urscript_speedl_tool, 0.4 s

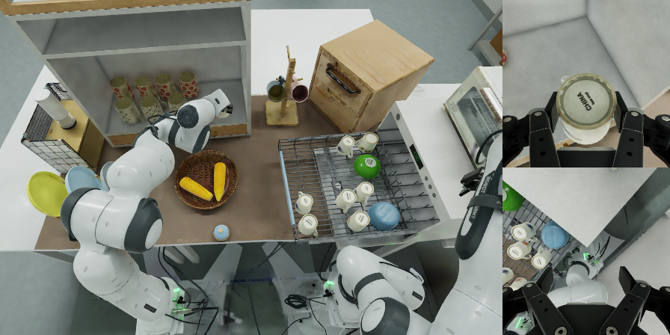R 592 659 254, 0 100 -1, 72 -1 -70, 88. L -124 859 780, 19 65 73, 97 0 -26, 55. Camera 1090, 0 87 49, 100 0 0

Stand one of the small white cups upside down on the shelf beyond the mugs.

speedl(in_tool([0.000, 0.000, 0.000, 0.00, 0.00, 0.00]), a=5) # right
rq_move(0) # right
speedl(in_tool([0.116, -0.054, 0.228, 0.04, -0.01, -0.04]), a=5) # left
rq_move(212) # left
